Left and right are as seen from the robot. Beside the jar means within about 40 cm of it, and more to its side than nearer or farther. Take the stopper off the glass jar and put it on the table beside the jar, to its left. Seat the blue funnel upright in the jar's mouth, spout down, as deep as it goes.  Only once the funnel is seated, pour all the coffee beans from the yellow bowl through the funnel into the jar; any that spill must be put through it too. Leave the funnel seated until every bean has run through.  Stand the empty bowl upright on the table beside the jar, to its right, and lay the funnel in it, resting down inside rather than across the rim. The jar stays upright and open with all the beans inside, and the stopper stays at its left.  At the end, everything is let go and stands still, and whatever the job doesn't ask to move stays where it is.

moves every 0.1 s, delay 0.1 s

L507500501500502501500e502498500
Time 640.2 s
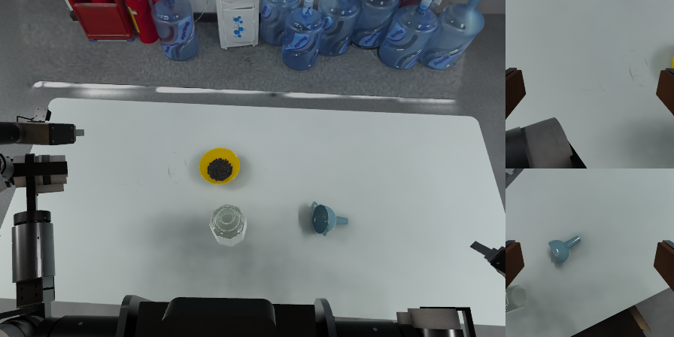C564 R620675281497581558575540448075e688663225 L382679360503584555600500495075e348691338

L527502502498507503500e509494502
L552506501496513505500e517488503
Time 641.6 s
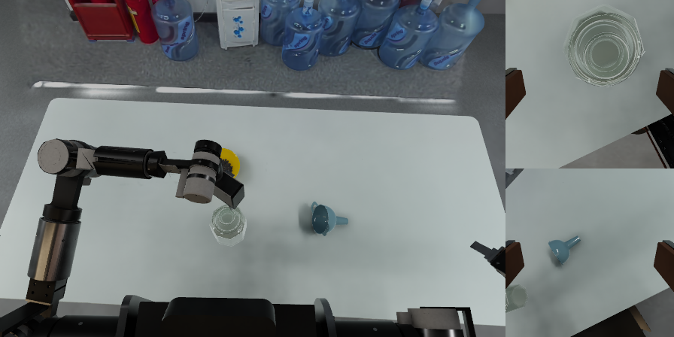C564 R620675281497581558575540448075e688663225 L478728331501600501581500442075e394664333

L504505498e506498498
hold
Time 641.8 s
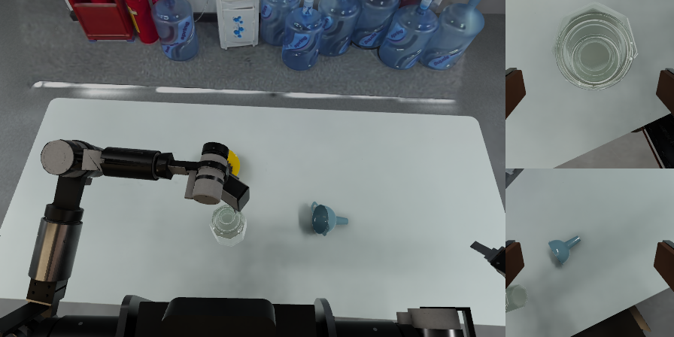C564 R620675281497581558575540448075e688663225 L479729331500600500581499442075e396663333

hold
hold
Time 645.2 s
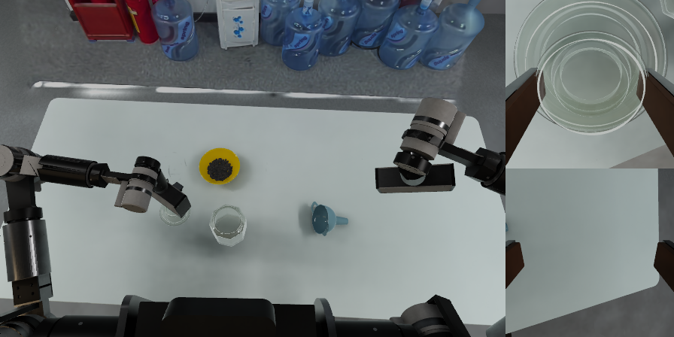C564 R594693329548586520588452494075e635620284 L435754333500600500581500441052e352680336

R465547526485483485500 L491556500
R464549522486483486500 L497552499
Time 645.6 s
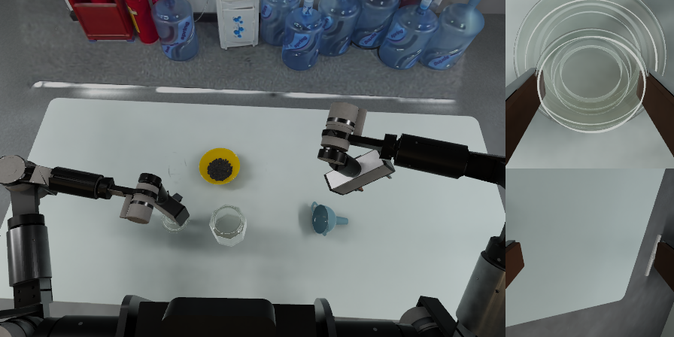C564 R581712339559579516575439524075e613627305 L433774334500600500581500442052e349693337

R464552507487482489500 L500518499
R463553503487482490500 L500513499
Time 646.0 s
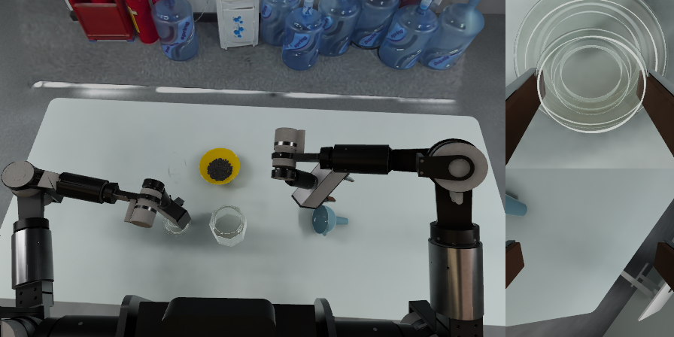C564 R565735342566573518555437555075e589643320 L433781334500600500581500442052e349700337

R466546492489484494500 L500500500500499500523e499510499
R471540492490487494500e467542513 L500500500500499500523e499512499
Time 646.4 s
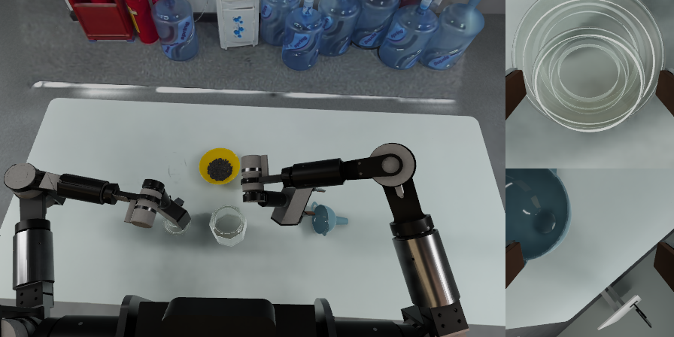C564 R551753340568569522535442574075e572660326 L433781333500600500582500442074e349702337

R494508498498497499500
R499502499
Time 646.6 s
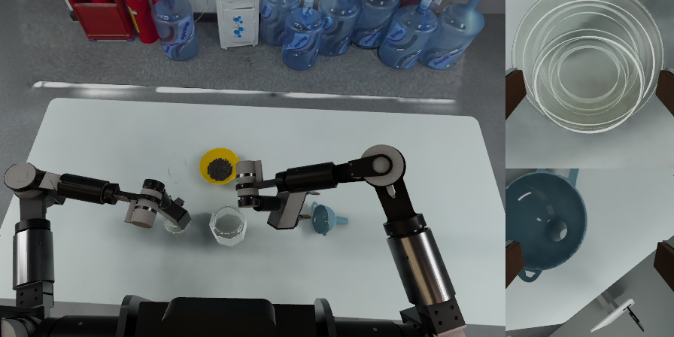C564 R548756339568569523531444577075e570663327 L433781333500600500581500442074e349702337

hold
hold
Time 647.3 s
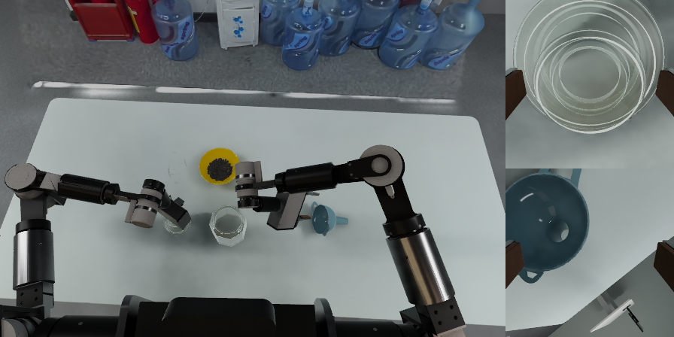C564 R549757339568569523531444577071e570664327 L433780334500600500582500442074e349702337

R520520506499499499483 L498468503500499498500
R524524508499499499485e521524513 L496458506500498496500
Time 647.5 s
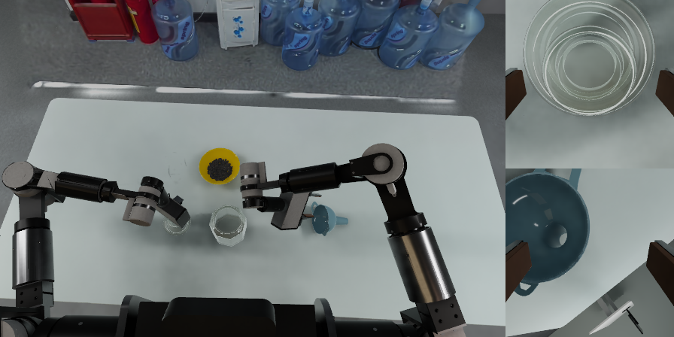C564 R554762341568569523530444577057e574667329 L432772334501600499582499443074e348698337

R521521507499500499480e522525512 L487457517499492490500e465494487
R516518505499500500483 L480458527498487485500e448506479
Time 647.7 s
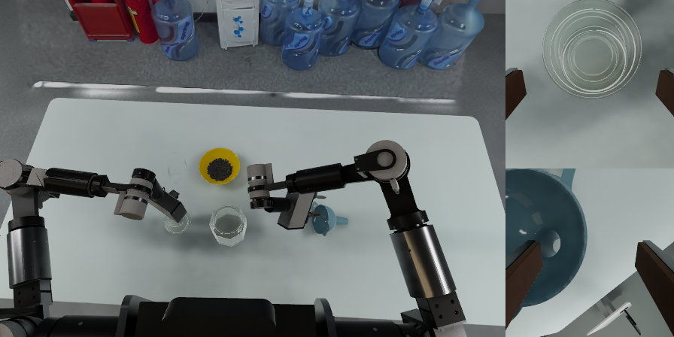C564 R558767342569569523530444578042e578671331 L430762337508600499585493447074e341696334

R513514504500500500484 L476461531498486482500
R512511503500500500488 L474463533498485481500
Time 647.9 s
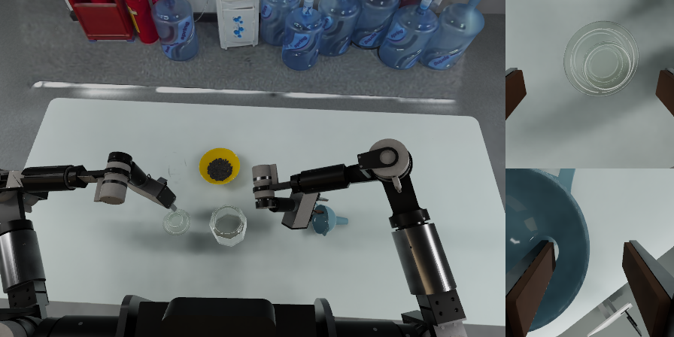C564 R561770343569569523529445578034e580673332 L427756342518598498587483454074e332697331

R506505502500500500495 L473464532497485481500
Re506510503 L473464532498485481500
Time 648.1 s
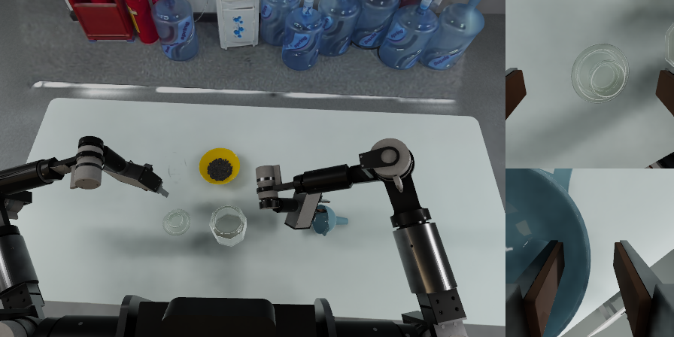C564 R563772344569569523530445578027e582675333 L420745351537593499588465468074e318699322

R500500500500500500473e507511503 L477469528498487485500
R500502499499500500473 L481475523498490487500
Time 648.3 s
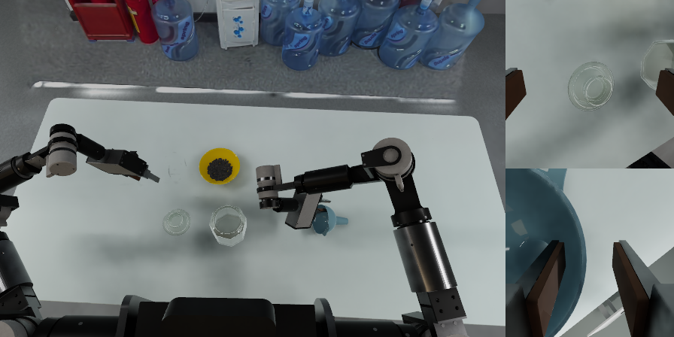C564 R563771344569569523529444578015e582677333 L416740357546589502586456476074e312701318

L487483516499493491500
L491490509499495495500
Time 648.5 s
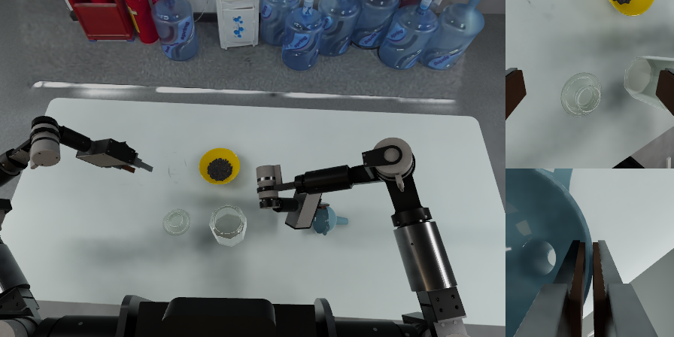C564 R563772344569569523530445578004e583677334 L413735361553585504584448482074e308702315

L496495504500498497500
Re504506502
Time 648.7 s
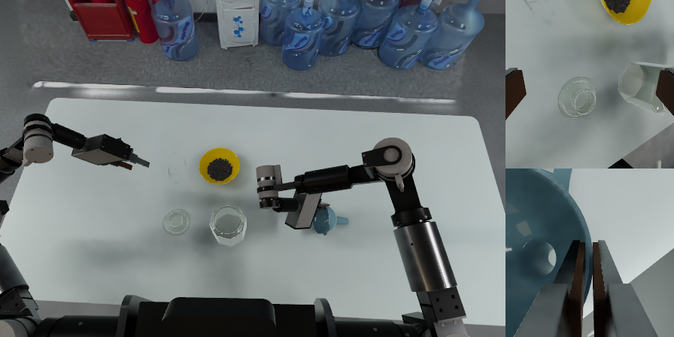C564 R563772344569569523529445578004e583677334 L411733363556583505582445485074e307702313

Re504505501
hold
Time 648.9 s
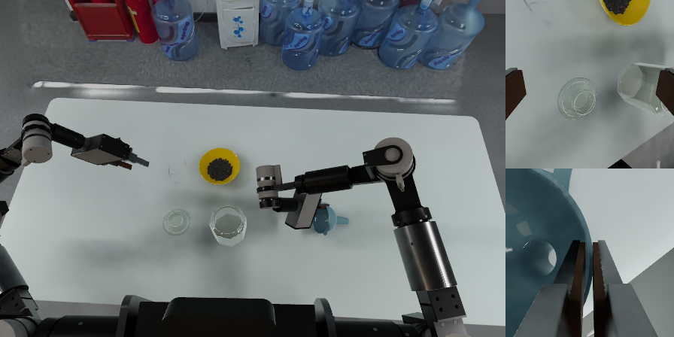C564 R563772344569569523529445578004e583678334 L411733363556583505582445485074e306703313

hold
hold
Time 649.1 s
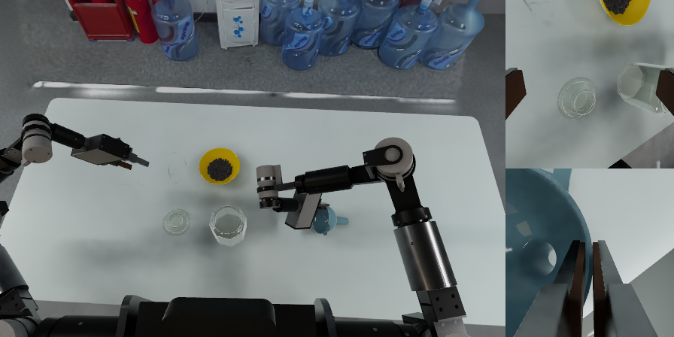C564 R563772344569569523529445578004e583678334 L411733363556583505582445485074e306703313

hold
hold
hold
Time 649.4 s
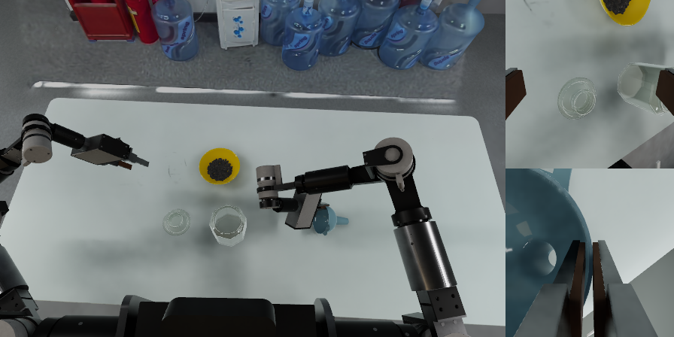C564 R563772344569569523529445578004e584678334 L411733363556583505582445485074e306703313

hold
R499488500
R498477500500499501497
R485466500497496508497
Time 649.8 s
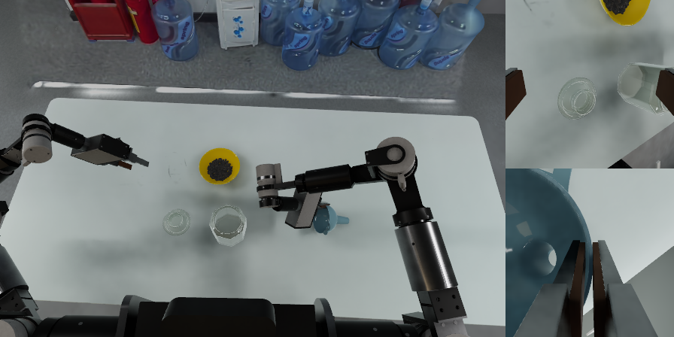C564 R563768343569569523529445578004e584676333 L411733363556583505582445485074e306703313

R473458499494494513497
R461460498492491518497
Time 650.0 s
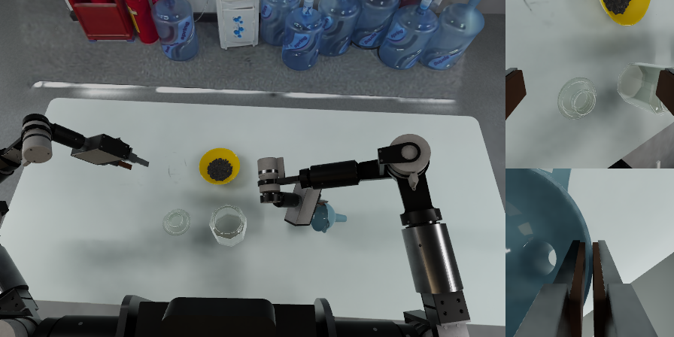C564 R558760343562575523530450581004e588670332 L411733363556583505582445485074e306703313

R450466498491487523497
R448467498490487524497
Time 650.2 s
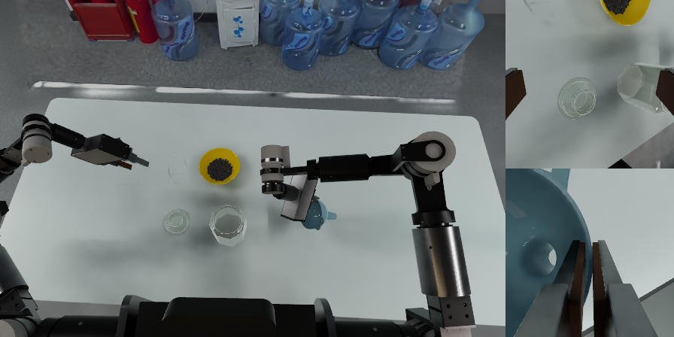C564 R548752343547585522530461587004e592664331 L411733363556583505582445485074e306703313

R449467497489488524497
R447468497490488524497
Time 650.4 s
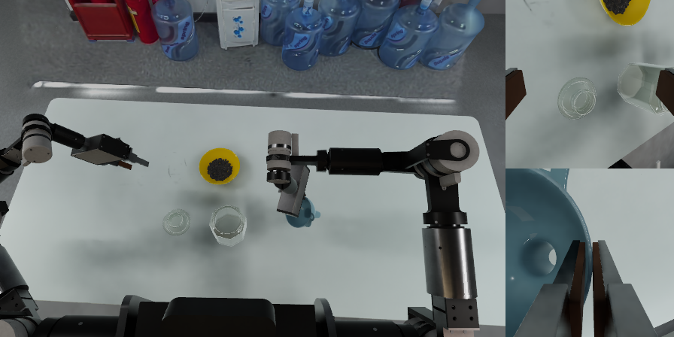C564 R536745342528594519526474593004e598662330 L411733363556583505582445485074e306703313

R446470497490488524497
R443476496489488523497
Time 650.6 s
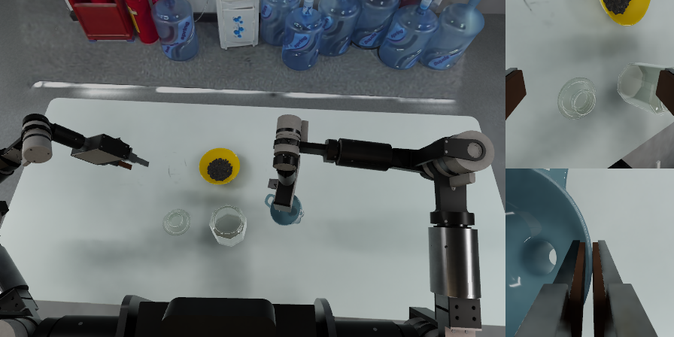C564 R520736342502599511519489598004e602665330 L411733363556583505582445485074e306703313

R441482496490488522497
R439489495491489520497
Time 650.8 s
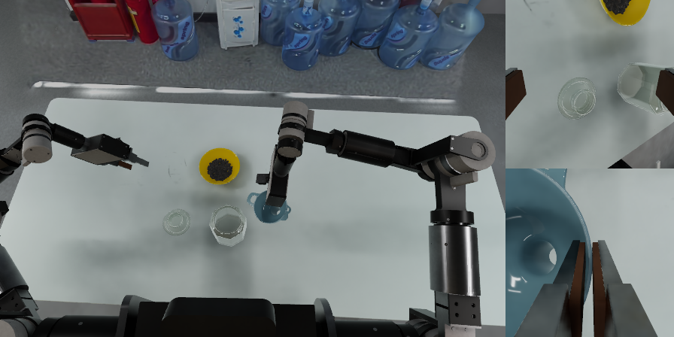C564 R507732341484599503510499599004e601669332 L411733363556583505582445485074e306703313

R438495495491490519497
R444500495492492515497
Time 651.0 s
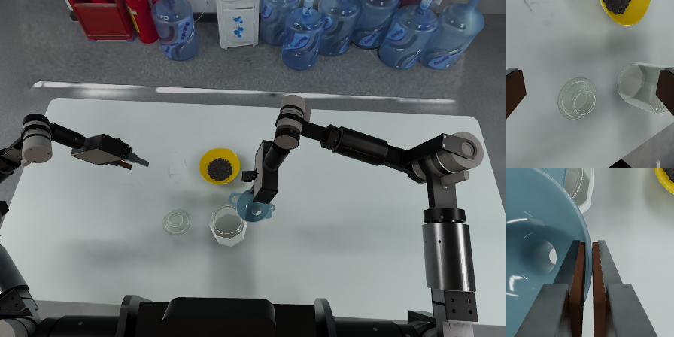C564 R497731341473596497504504600004e598674333 L411733363556583505582445485074e306703313

R452504495494494512497e477521503
R467503496496496508497e484513502
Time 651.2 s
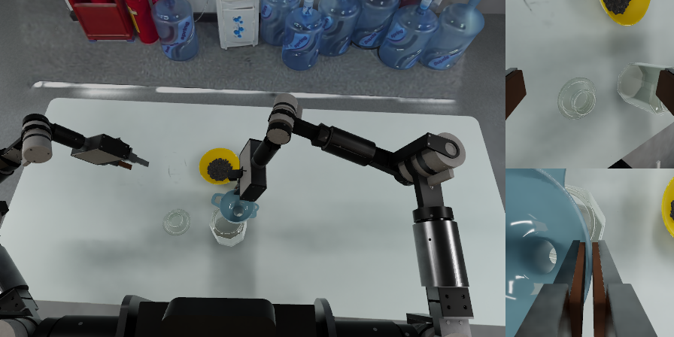C564 R485731340462592490497509600004e594680335 L411733363556583505582445485074e306703313

R481503498497497504497
R490501499499499502497
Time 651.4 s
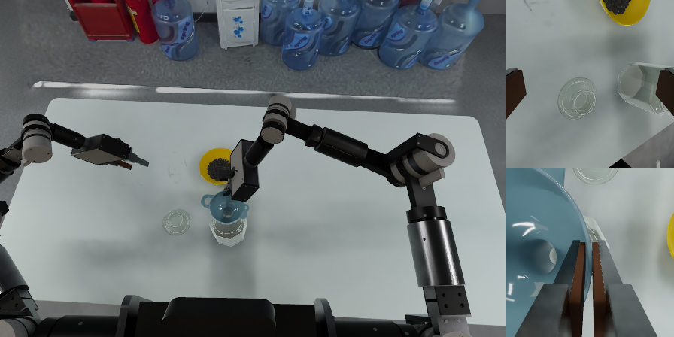C564 R479731340458590487494512599004e591682335 L411733363556583505582445485074e306703313

R498501499
hold
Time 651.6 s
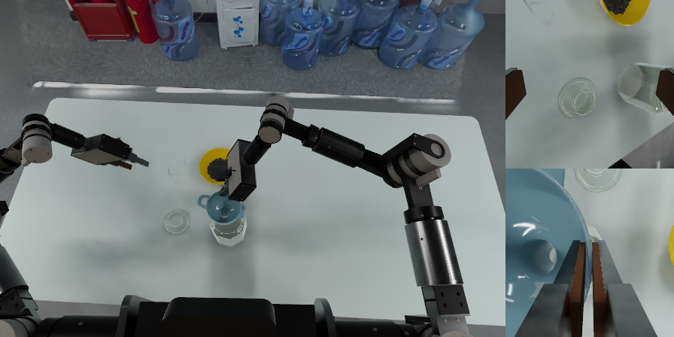C564 R477732339457589486493512599004e589683335 L411733363556583505582445485074e306703313

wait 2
R501511500
R502521501501502498497
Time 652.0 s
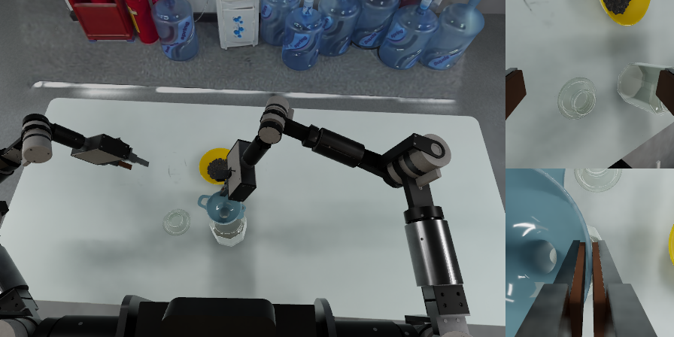C564 R477734339457589486494512599004e590684335 L411733363556583505582445485074e306703313

R504530501501503496497
R504535500501503496497
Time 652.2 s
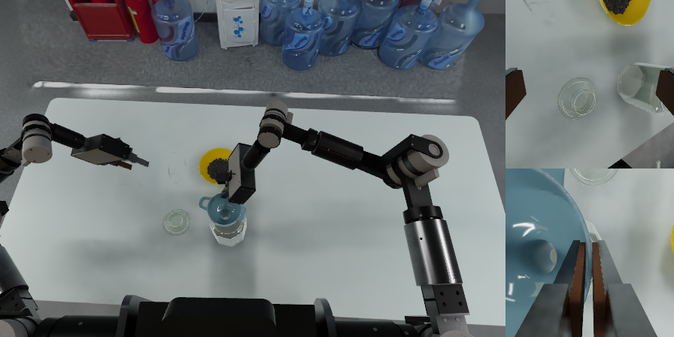C564 R478740340460591488496511599004e590686336 L411733363556583505582445485074e306703313

R502529500
R501522500
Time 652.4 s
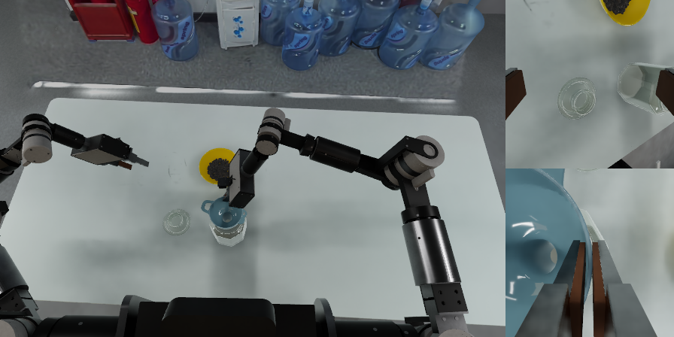C564 R478747340461592490498511599004e590689336 L411733363556583505582445485074e306703313

R500516500
R500512500
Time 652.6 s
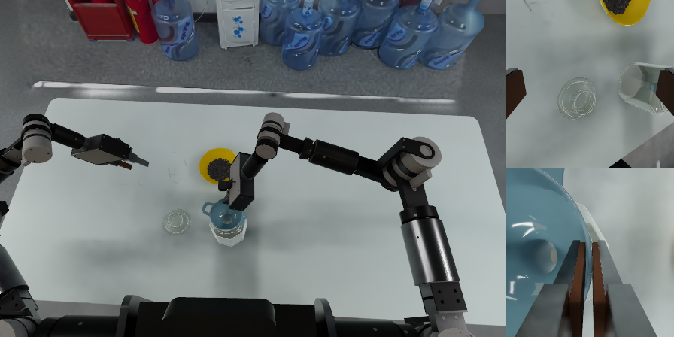C564 R478750340461592490498511599004e590691336 L411733363556583505582445485074e306703313

R500506500
hold
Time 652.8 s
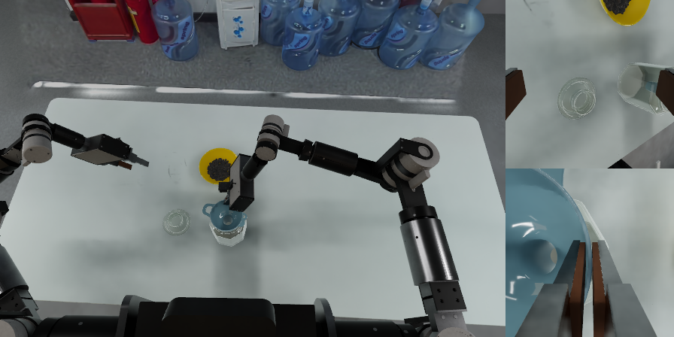C564 R478752340461592489498511599004e590692336 L411733363556583505582445485074e306703313

R500500500500500500525
R500500500500500500525
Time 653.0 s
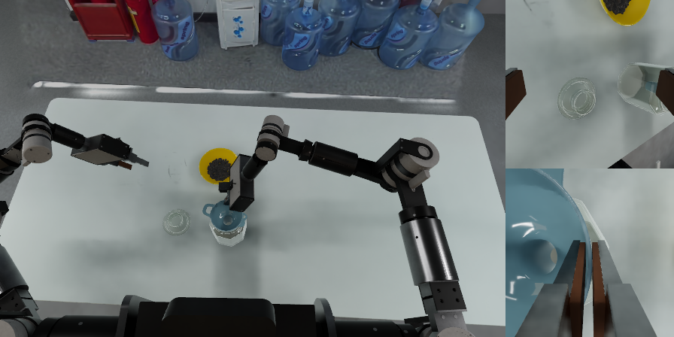C564 R478752340461592489498511599019e590692336 L411733363556583505582445485074e306703313

R500500500500500500509
hold
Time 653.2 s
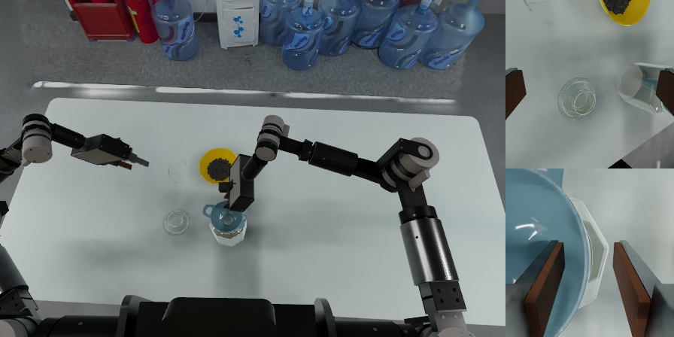C564 R478752340461592489498511599027e590692336 L411733363556583505582445485074e306703313

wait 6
R502488500
R504476500
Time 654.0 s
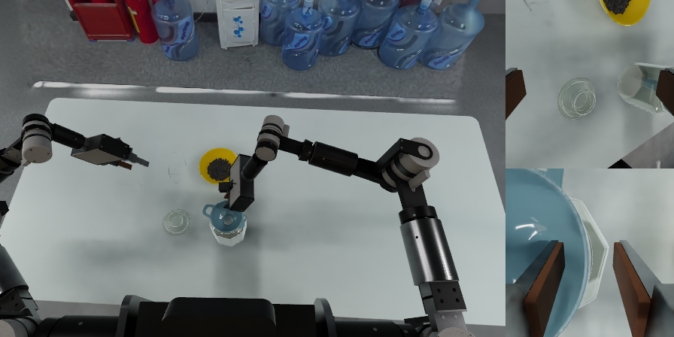C564 R478751340461592489498511599027e590691336 L411733363556583505582445485074e306703313

R506469509498506501500
R509465518495513501500
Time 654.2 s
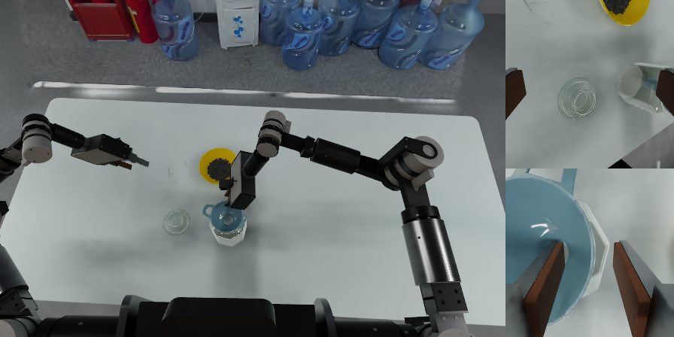C564 R480743341460591489502512599027e591687336 L411733363556583505582445485074e306703313

R510479527491520501500
R510495533488526501500
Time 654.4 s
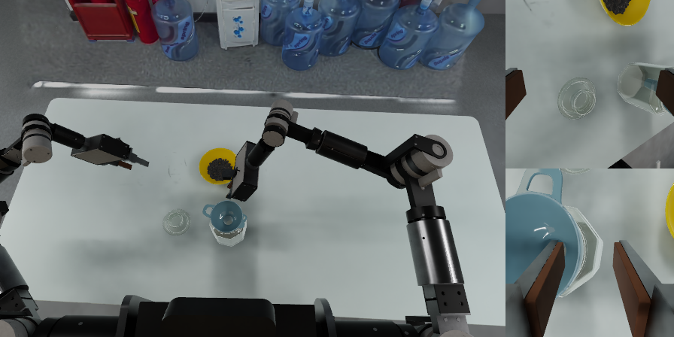C564 R482738347458590490517519597027e594686336 L411733363556583505582445485074e306703313

R511501534487528501500
R511502534487527501500
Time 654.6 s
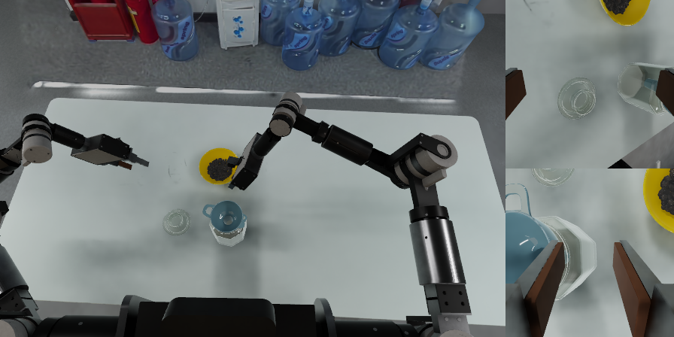C564 R485738354455589490538529588027e596687336 L411733363556583505582445485074e306703313

R511508534487527501500
R511514533488527501500
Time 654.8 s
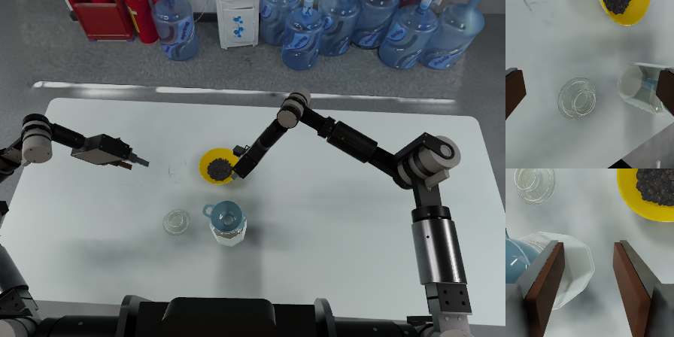C564 R487739360453588491551536578027e598688336 L411733363556583505582445485074e306703313

R511522533488527501513
R511527534487528501513
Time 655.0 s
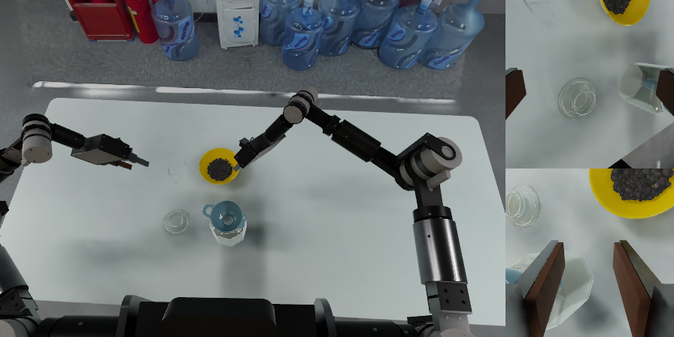C564 R489744369449586494569545557037e601692336 L411733363556583505582445485074e306703313

R512532534487527501513
R511536533487527501510
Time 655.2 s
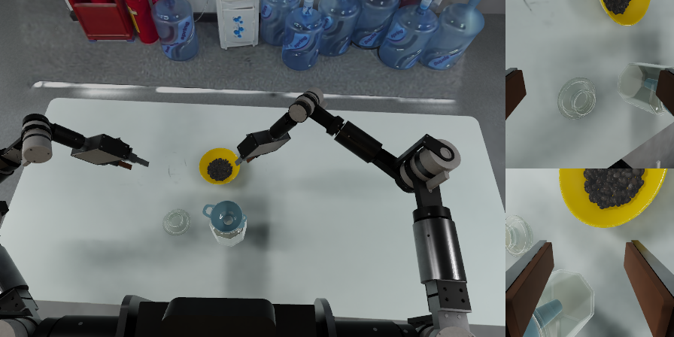C564 R492751377447585496578551536048e602696336 L411733363556583505582445485074e306703313

R510533529488524500510e501513500
R509529526490521500507e499510500
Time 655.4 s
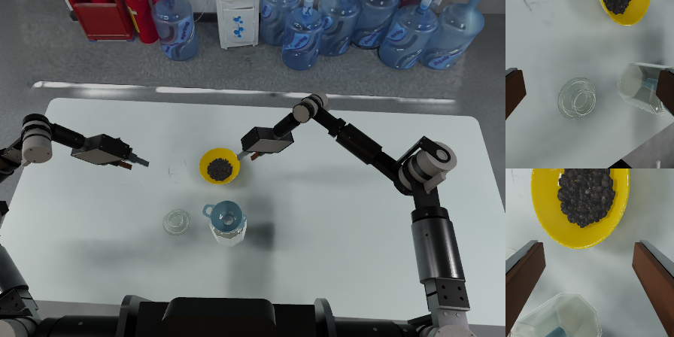C564 R495758384446584499583554515055e603699336 L411733363556583505582445485074e306703313

R506520518493515500500
R504513510496508500500
